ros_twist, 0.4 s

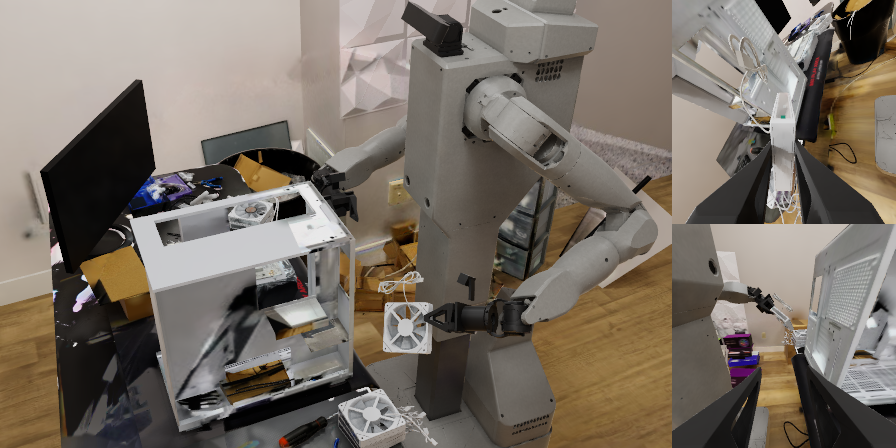R 290 -120 253, 0 100 0, 100 0 0, 54. L 243 324 241, 64 -68 -37, -71 -33 -62, 25. Camera 883 1440 1378, -28 -78 -56, -94 34 0

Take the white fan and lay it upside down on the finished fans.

right_twist: {linear: {x: -0.001, y: 0.000, z: 0.000}, angular: {x: 0.00, y: 0.00, z: 0.00}}
right_gripper: {position: 0.055}
left_twist: {linear: {x: 0.050, y: 0.059, z: -0.071}, angular: {x: 0.48, y: -0.46, z: 0.51}}
left_gripper: {position: 0.000}
